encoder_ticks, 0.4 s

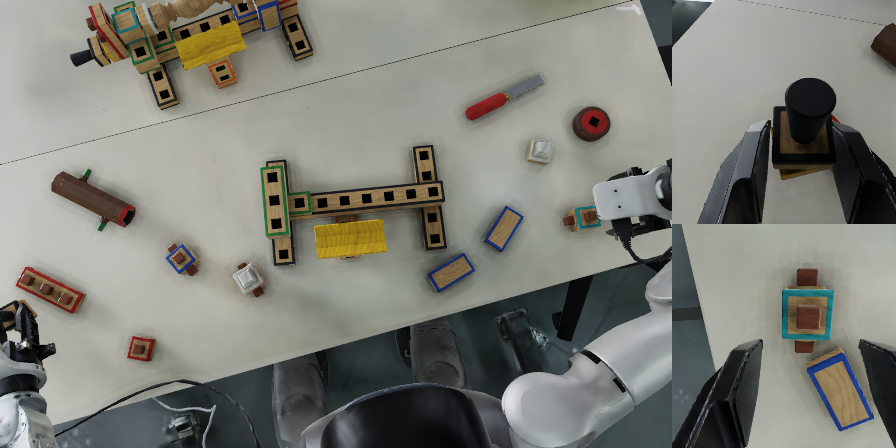R joints -75 -83 131 62 65 -54 74, 207 -376 58, 2 27 -96, 100 -6 1, 51. L joints 29 87 -6 20 -100 -13 -17, 249 457 73, 86 22 -47, 27 -96 5, 31. Camera 146 32 834, 16 -4 -99, -22 -98 0
1189,1104,3541,2748,2786,1429,2888,51,2372,3033,1981,2280,911,1903,1855,31

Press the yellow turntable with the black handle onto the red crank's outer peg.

1189,1104,3541,2748,2786,1429,2888,51,2147,3031,1952,2188,889,2047,2221,0
